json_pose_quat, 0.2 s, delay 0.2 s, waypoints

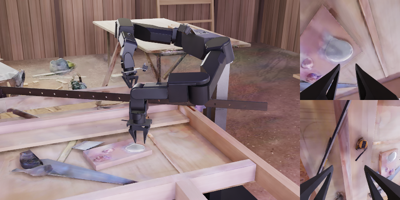R 366 -75 189, -10 17 -98, 6 98 17, 76. L 457 333 75, -2 3 -100, -86 51 3, 38. Camera 911 1683 785, -33 -88 -34, -94 35 0
{"right": {"position": [0.366, -0.075, 0.189], "rotation": [0.054, -0.027, -0.995, -0.086], "gripper": 0.076}, "left": {"position": [0.457, 0.333, 0.075], "rotation": [0.002, 0.493, -0.870, -0.016], "gripper": 0.038}}

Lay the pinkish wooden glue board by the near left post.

{"right": {"position": [0.384, -0.199, 0.199], "rotation": [-0.019, -0.147, -0.972, -0.181], "gripper": 0.077}, "left": {"position": [0.535, 0.283, 0.085], "rotation": [0.006, 0.257, -0.965, -0.047], "gripper": 0.040}}
